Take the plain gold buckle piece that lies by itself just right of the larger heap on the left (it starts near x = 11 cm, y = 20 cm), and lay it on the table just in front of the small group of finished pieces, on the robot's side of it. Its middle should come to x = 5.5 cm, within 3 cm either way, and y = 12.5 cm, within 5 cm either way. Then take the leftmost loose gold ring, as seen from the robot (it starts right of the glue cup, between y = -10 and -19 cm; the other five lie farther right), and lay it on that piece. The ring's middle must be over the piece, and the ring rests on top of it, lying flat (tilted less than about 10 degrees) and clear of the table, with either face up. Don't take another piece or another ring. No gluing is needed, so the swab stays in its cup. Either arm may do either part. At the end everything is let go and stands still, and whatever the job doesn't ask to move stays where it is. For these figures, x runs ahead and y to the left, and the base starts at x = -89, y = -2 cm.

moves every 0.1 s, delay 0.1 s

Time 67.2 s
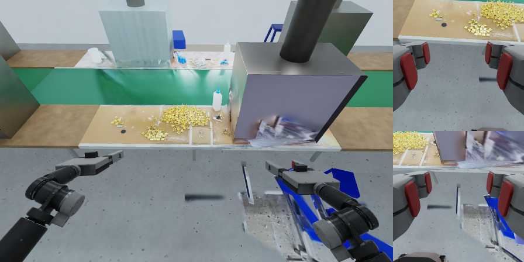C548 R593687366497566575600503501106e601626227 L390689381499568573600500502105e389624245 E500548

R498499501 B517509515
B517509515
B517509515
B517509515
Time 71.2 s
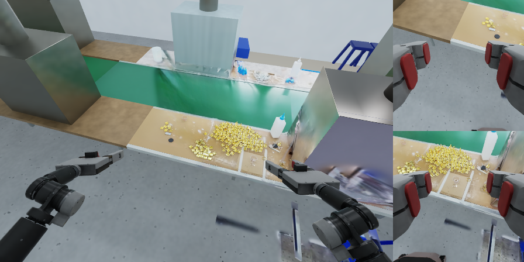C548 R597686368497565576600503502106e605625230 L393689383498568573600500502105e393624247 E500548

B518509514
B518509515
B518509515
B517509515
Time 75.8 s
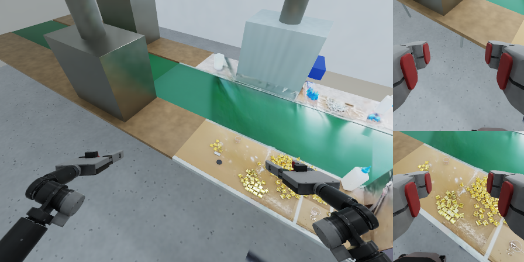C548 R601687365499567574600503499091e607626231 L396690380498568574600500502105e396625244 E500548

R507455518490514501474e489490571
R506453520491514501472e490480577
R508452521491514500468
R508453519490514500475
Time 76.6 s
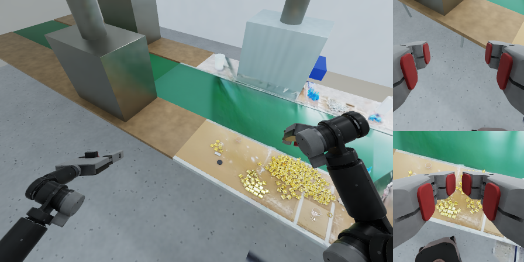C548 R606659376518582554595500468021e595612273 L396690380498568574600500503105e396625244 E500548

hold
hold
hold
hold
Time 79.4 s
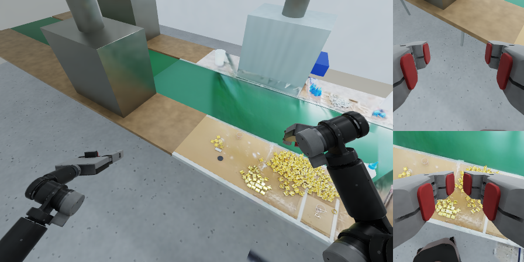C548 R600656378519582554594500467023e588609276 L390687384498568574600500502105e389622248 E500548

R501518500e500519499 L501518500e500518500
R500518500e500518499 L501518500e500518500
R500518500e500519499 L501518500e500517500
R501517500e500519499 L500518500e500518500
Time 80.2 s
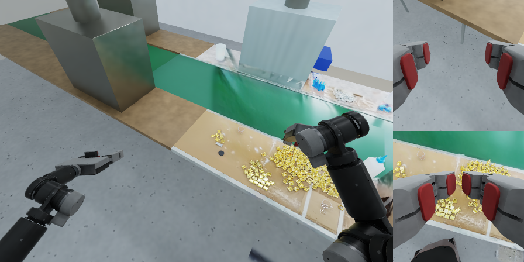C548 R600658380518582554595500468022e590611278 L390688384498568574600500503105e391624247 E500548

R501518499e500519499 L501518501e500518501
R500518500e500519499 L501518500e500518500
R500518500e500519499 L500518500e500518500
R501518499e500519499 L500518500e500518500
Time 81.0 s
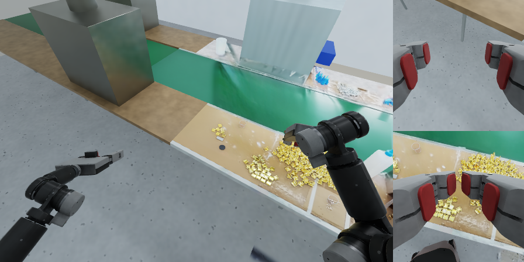C549 R604658370518582554595500468020e594611267 L395689374498568574600500503105e395624238 E500548

R500518499e500519499 L500518500e500518500
R500517499e500519499 L500518500e500518500
R500517500e500518499 L501518500e500518500
R501518500e501518499 L501518500e500518500
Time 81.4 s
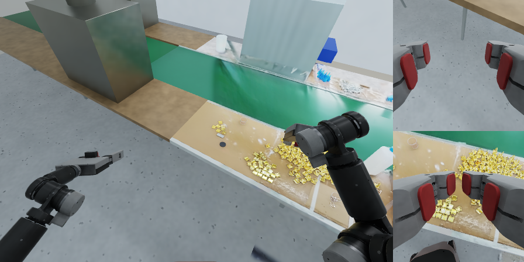C548 R605659374519582553594500467020e593611272 L395689380499568574600500502105e394624244 E500548

R501518500e501519498 L500518500e500518500
R501518500e500519499 L500518500e500518500
R500518500e500519498 L500518500e500518500
R500518500e500519498 L501518501e500517501
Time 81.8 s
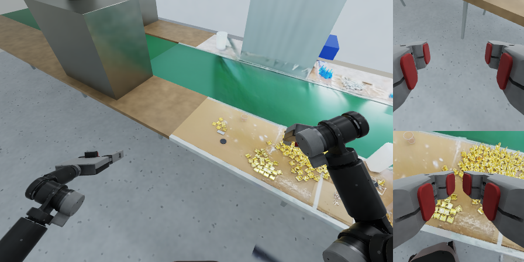C547 R602658380519582553594500467021e591610278 L393688385498568574600500503105e392623249 E500548

R500518500e500519498 L501518500e500518500
R500518500e501519499 L500518500e500518500
R501518499e501519498 L500519500e500518500
R501517499e500519498 L501518500e500518500
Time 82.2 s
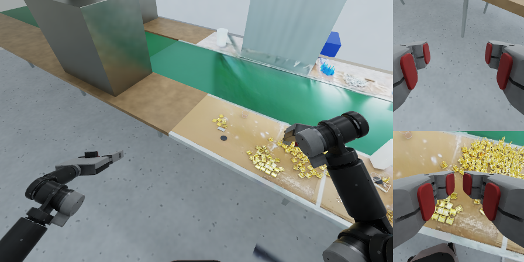C548 R603661374519582553594500466022e590613272 L393691383499568574600500501105e391626246 E500548

R501517500e500519499 L501517500e500518500
R501518500e500519499 L500517501e500518501
R500518500e501519498 L500518501e500518501
R500518499e501519498 L501519500e500518500
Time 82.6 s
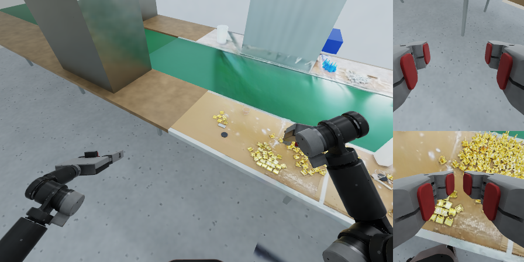C548 R601659380519582553594500467023e590611277 L392689386499568574600500502105e390624249 E500548

R501518499e500519498 L501518500e500518500
R501518500e500519498 L501518500e500518500
R500518500e500519499 L500518500e500518500
R500512500e500513499 L500512500e500512500
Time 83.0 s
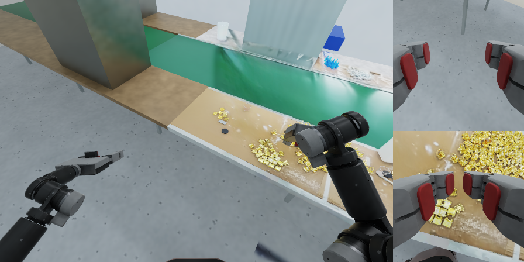C548 R604657374519582553594500467023e592609272 L394687381499568574600500502105e393622244 E500548

R500506500e501507498 L501506500e500506500
R501503499e501504499 L501503501e500503501
R501503499e500505499 L500503500e500504501
R501503500e500505500 L500503500e500505500
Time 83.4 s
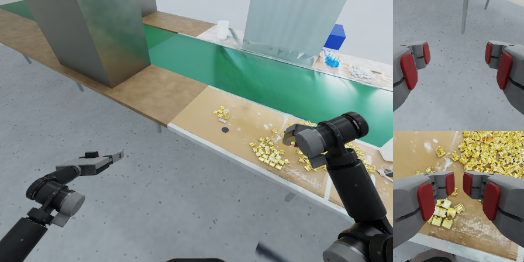C548 R606658381518582554595500467023e596610279 L397688386498568574600500503105e396623250 E500548

R500503500e500505500 L500503500e500506501
R500503500e500505499 L501503501e500505500
R500503500e500504499 L501502500e500503500
R501503500e500505499 L500503500e500504500
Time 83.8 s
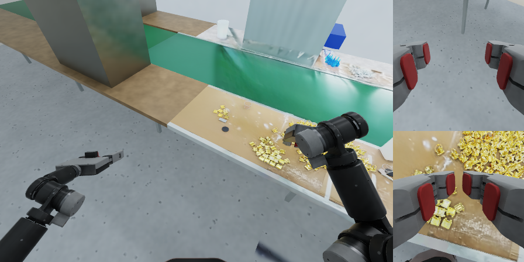C548 R605660375519582554594500467023e594612273 L395690381498568574600500502105e395625244 E500548

R501503499e500505500 L500503500e500505501
R500503499e500506500 L500503500e500506501
R500503500e500505499 L501504501e500505500
R501503500e500504499 L501503500e500504501
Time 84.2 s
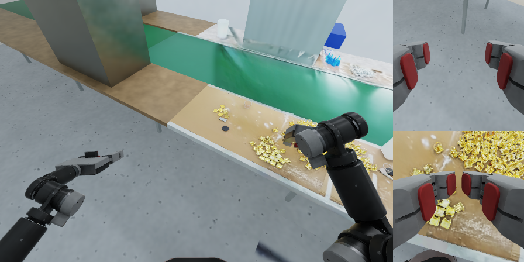C548 R605660375519583553594500467022e594612273 L395690381498568574600500502105e395625244 E500548

R501503500e501505500 L500503500e500505500
R500503500e501505500 L500503500e500506501
R500503500e500505499 L501503501e500504500
R501502500e500504499 L501503500e500503500
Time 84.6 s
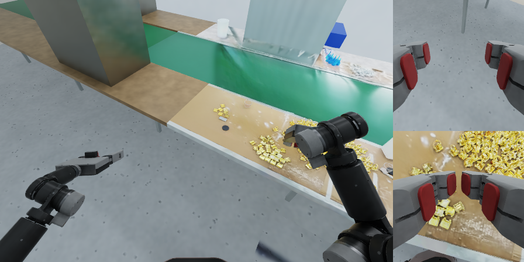C548 R602658375519583553594500467021e590610274 L392687382499568574600500502105e391622246 E500548

R501502500e500504499 L500502500e500503500
Re500503500 Le499503501
Re500503500 Le499503501
Re500503500 Le500503500
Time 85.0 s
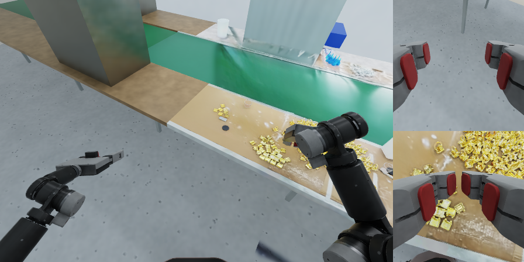C548 R601658376519582553594500467020e590610274 L392688382499568574600500502105e391622246 E500548

Re500503500 Le500503500
hold
hold
hold
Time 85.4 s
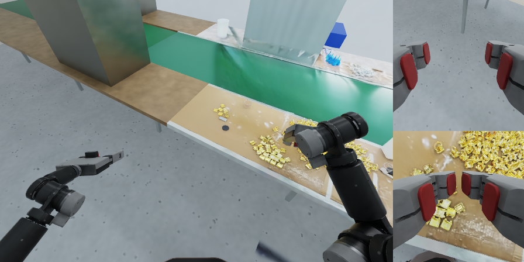C548 R601658376519582553594500467020e590610274 L392688382499568574600500502105e391622246 E500548

hold
hold
hold
hold
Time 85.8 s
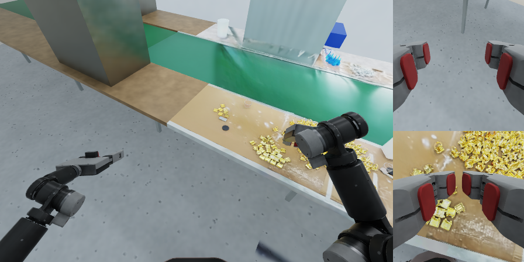C548 R601658376519582553594500467020e590610274 L392688382499568574600500502105e391622246 E500548

hold
hold
hold
hold
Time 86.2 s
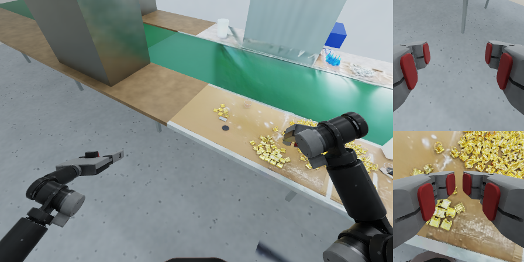C548 R601658376519582553594500467021e590610274 L392688382499568574600500502105e391622246 E500548

hold
hold
hold
hold
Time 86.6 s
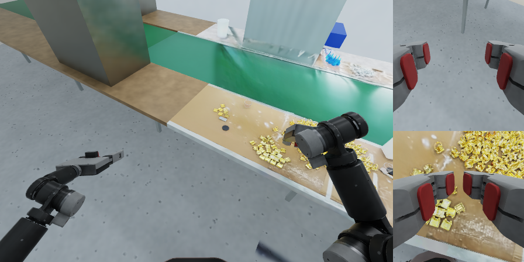C548 R601658376519582554594500467022e590610274 L392688382499568574600500502105e391622246 E500548

hold
hold
hold
hold
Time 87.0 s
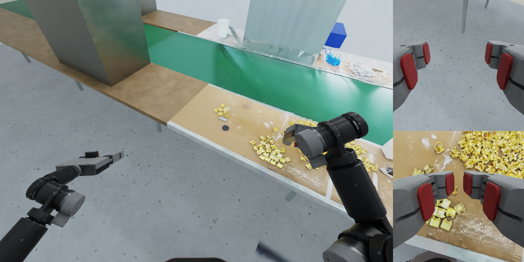C548 R601658376519582554594500467023e590610274 L392688382499568574600500502105e391622246 E500548

hold
hold
hold
hold
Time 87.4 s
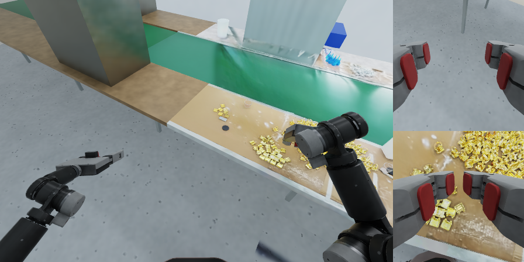C548 R601658376519582554594500467023e590610274 L392688382499568574600500502105e391622246 E500548

hold
hold
hold
hold
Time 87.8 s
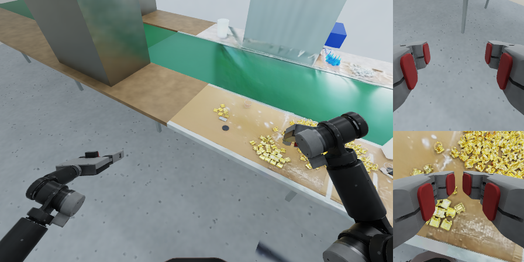C548 R601658376519582554594500467023e590610274 L392688382499568574600500502105e391622246 E500548

hold
hold
hold
hold
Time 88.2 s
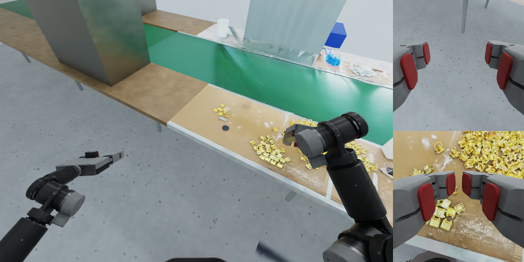C548 R601658376519582554594500467022e590610274 L392688382499568574600500502105e391622246 E500548

hold
hold
hold
hold
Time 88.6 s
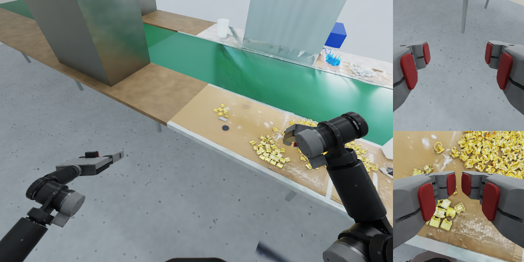C548 R601658376519582554594500467022e590610274 L392688382499568574600500502105e391622246 E500548

hold
hold
hold
hold
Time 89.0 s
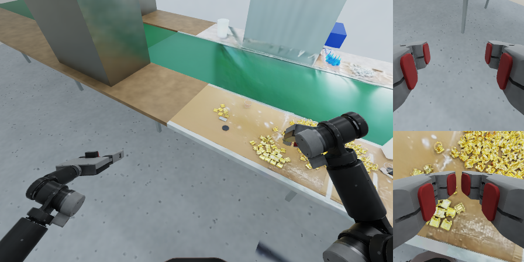C548 R601658376519582554594500467020e590610274 L392688382499568574600500502105e391622246 E500548

hold
hold
hold
hold
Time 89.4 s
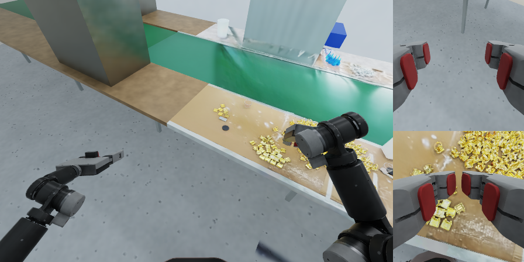C548 R601658376519582554594500467020e590610274 L392688382499568574600500502105e391622246 E500548

hold
hold
hold
hold
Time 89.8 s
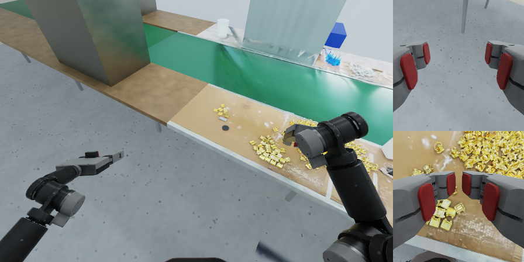C548 R601658376519582554594500467020e590610274 L392688382499568574600500502105e391622246 E500548

hold
hold
hold
hold
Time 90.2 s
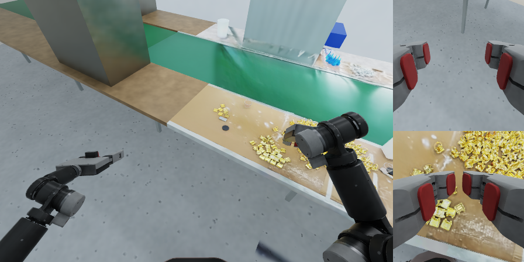C548 R601658376519582554594500467020e590610274 L392688382499568574600500502105e391622246 E500548

hold
hold
hold
hold
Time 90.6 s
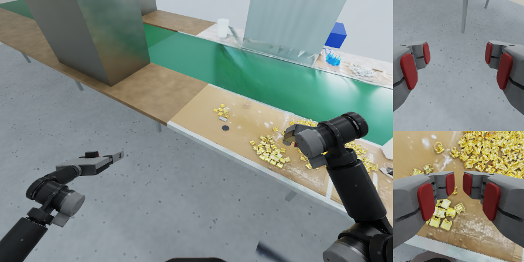C548 R601658376519582554594500467021e590610274 L392688382499568574600500502105e391622246 E500548

hold
hold
hold
hold
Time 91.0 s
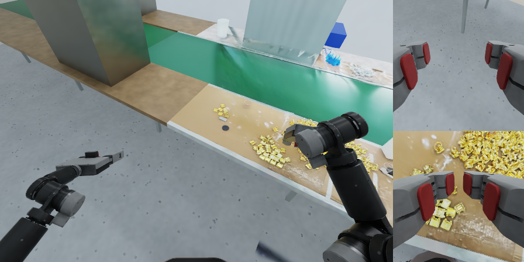C548 R601658376519582554594500467022e590610274 L392688382499568574600500502105e391622246 E500548

hold
hold
R500508497501494500500
R501517495501487500500
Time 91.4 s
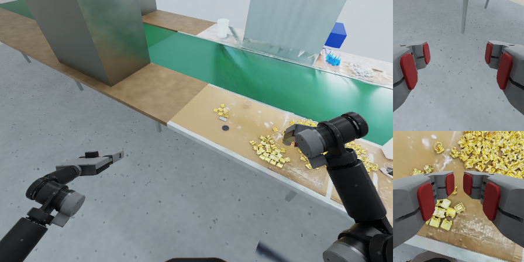C548 R601658376518582554595500469023e591610273 L392688382499568574600500502105e391622246 E500548

R504520494500485499500
R504519494500485499500e541509483
R503520496500492500500e536505487
R506520497
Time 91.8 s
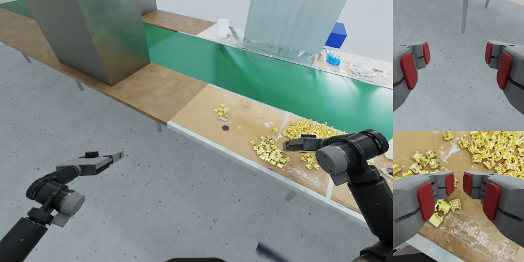C548 R602666374507582557599500489023e602615265 L392688382499568574600500502105e391622246 E500548

R501514499
R500508499e513499499
R500505500e516498500
R502505500
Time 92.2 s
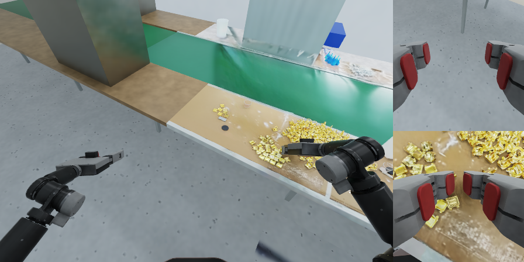C548 R602670374506582557599500489023e608616263 L392688382499568574600500502105e391622246 E500548

R503503492
R503502484
R503502480
R502502480e511504486
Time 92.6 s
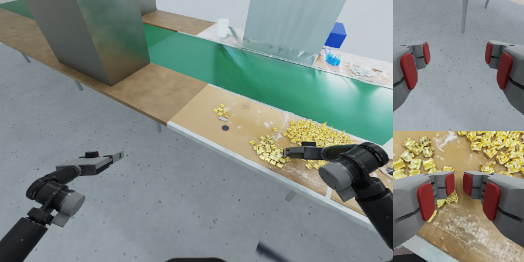C548 R603671370506581558599500489023e610617260 L392688382499568574600500502105e391622246 E500548

R503501484e513502488
R505502485
R504501486
R504501486
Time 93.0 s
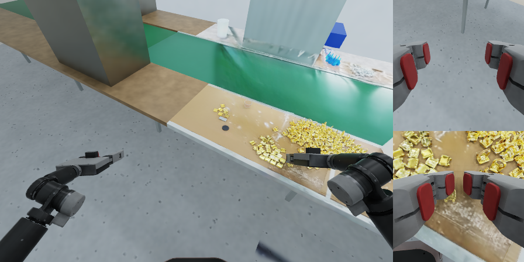C548 R604671364506581558599500489022e614618254 L392688382499568574600500502105e391622246 E500548

R504501486
R504501486
R503493491
R501484497
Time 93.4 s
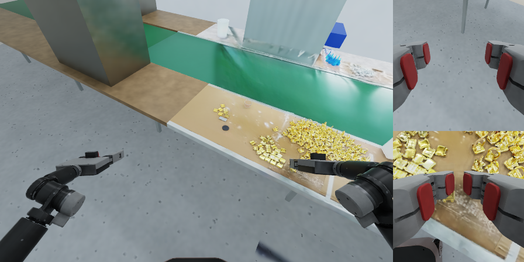C548 R606671357506582557599500489022e614620250 L392688382499568574600500502105e391622246 E500548

R499482499505506498509
R497483498510513497510
R495486495511514497509
R496485496511514498514
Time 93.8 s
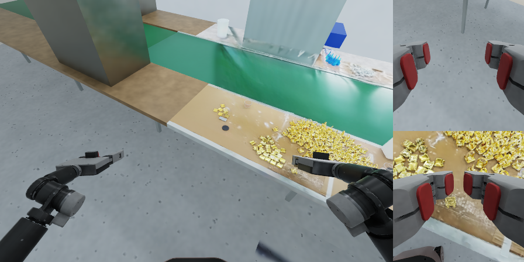C548 R606662357517575564597498477031e608622247 L392688382499568574600500502105e391622246 E500548

R495487495511514498510
R495487495511513497511
R494495494513506495500
R494503494515499494500
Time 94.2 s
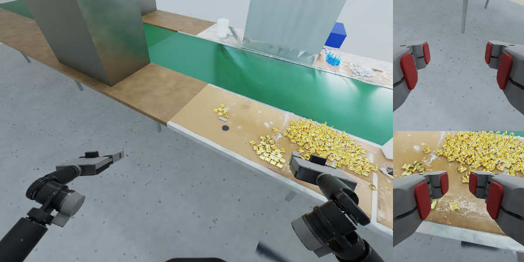C548 R604656356533561572591501458046e599625238 L392688382499568574600500502105e391622246 E500548

R497508491515496492500
R498507491515497492500
R498506492515497492500e517495474
R498505493515497491500e514496485
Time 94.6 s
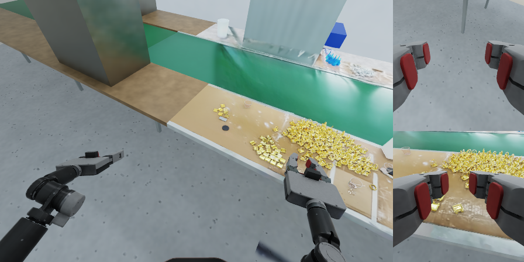C548 R602657353535538586592503461046e607624223 L392688382499568574600500502105e391622246 E500548

R498505493515497492500
R496504494515496492500
R498504497508498495500
hold
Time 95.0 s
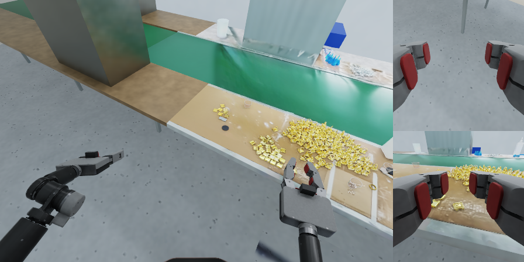C548 R600659350533516593594500466046e611623221 L392688382499568574600500502105e391622246 E500548

hold
hold
hold
hold
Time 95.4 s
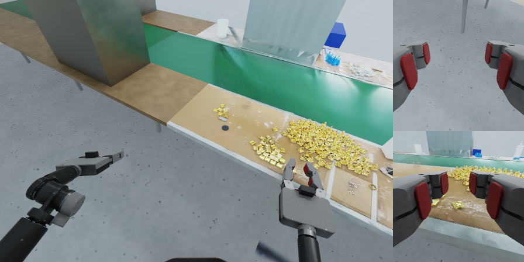C548 R600660350533515593594500467046e611623221 L392688382499568574600500502105e391622246 E500548

hold
hold
hold
hold
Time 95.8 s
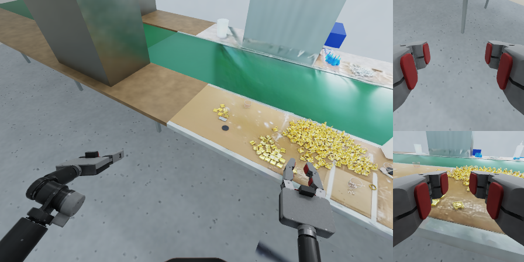C548 R600660350533515593594500467046e611623221 L392688382499568574600500502105e391622246 E500548

hold
hold
hold
hold
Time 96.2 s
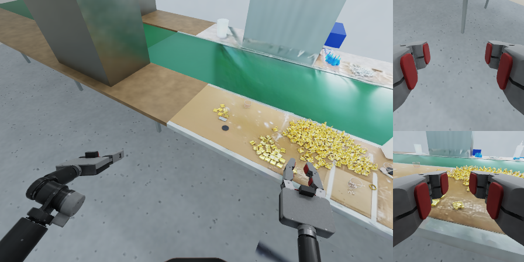C548 R600659350533515593594500467046e611623221 L392688382499568574600500502105e391622246 E500548

hold
hold
R500501500500500500505
hold
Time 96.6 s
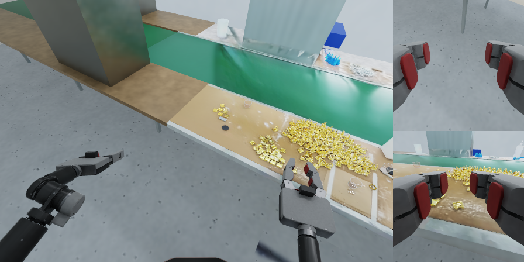C548 R600659350533515593594500467047e611623221 L392688382499568574600500502105e391622246 E500548

hold
hold
R500500500500500500505
hold
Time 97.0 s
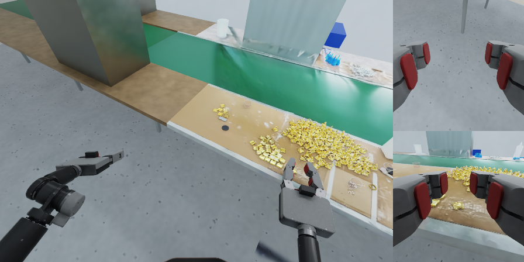C548 R600659350533515593594500467047e611623221 L392688382499568574600500502105e391622246 E500548

hold
hold
R500500500500500500506
hold
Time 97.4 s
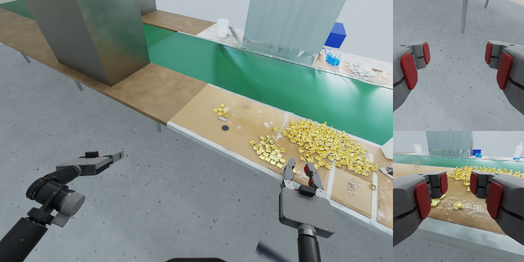C548 R600659350533515593594500467048e611623221 L392688382499568574600500502105e391622246 E500548

hold
hold
R500501500500500500505
hold
